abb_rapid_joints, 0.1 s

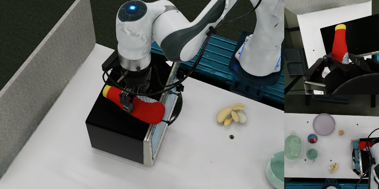R joints -17 9 -17 -113 7 123 60, 495 -320 277, 0 0 -100, -99 12 0, 63. Camera 1074 -34 1271, -52 -24 -82, -42 91 0
MoveAbsJ [-16.7,9.5,-17.4,-113.4,6.6,122.5,60.0], vmax, fine, tool0;
g_MoveTo 63.1;

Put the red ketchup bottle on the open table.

MoveAbsJ [-16.7,8.6,-17.5,-113.2,5.8,121.1,60.7], vmax, fine, tool0;
g_MoveTo 23.1;
